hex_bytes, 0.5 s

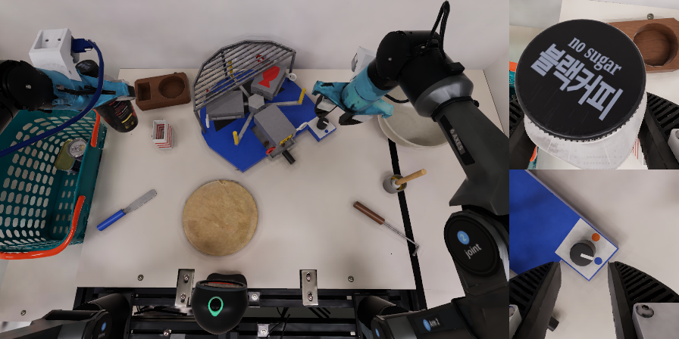R 188 505 292, -10 98 18, 96 14 -26, 40. L -323 449 307, -6 85 52, 99 1 11, 71. Camera 588, 0 95 30, 100 0 0

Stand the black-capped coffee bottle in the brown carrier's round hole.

80980595A81A7BA77892EA34A3C994693982A01ACE
